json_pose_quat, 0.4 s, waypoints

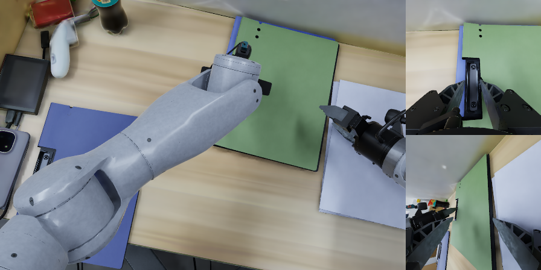R 487 -250 60, 60 64 -49, -8 -56 -83, 78. L 566 -52 30, 50 -4 -86, -15 -99 -3, 31. Camera 142 -22 874, 33 3 -94, 10 -100 0
{"right": {"position": [0.487, -0.250, 0.060], "rotation": [0.433, -0.843, 0.182, -0.261], "gripper": 0.078}, "left": {"position": [0.566, -0.052, 0.030], "rotation": [0.003, 0.962, -0.076, 0.262], "gripper": 0.031}}

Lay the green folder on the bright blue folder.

{"right": {"position": [0.486, -0.247, 0.059], "rotation": [0.435, -0.843, 0.182, -0.261], "gripper": 0.077}, "left": {"position": [0.567, -0.050, 0.029], "gripper": 0.000}}
